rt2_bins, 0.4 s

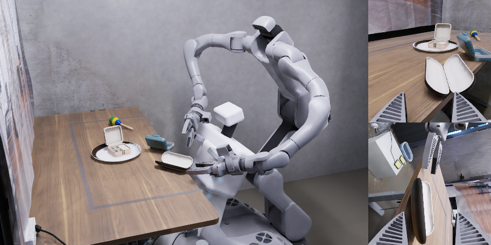R 447 27 99, 54 78 -31, 30 16 94, 76. L 492 253 47, 62 -72 -31, -76 -65 -1, 73. Camera 1062 1688 834, -32 -88 -34, -94 34 0

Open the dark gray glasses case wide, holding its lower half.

0 128 128 128 128 128 128 91 123 134 134 128 128 128 96
